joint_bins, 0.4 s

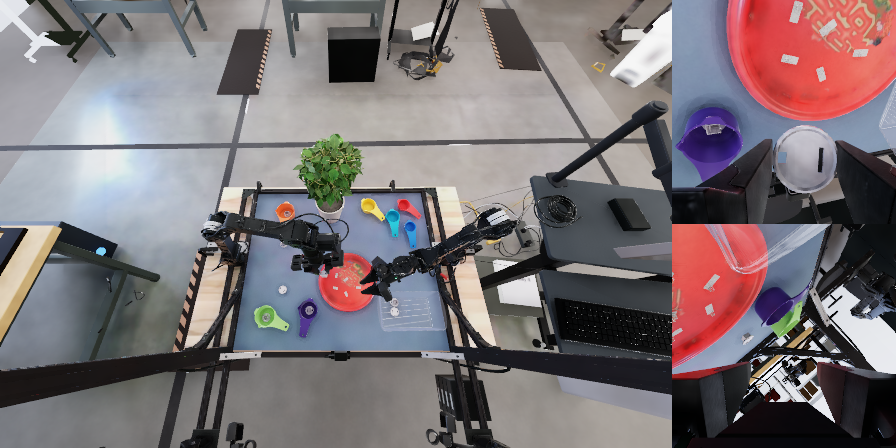R joints 20 84 27 34 1 45, -140 -84 140, -32 87 -38, -75 1 66, 51. L joints -6 104 92 -61 17 -98, -94 64 182, -32 -26 -91, 3 -96 26, 33. Camera -301 19 1035, 43 0 -90, 0 -100 0

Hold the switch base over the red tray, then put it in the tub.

128 128 128 128 128 128 165 114 136 122 178 103 81 0
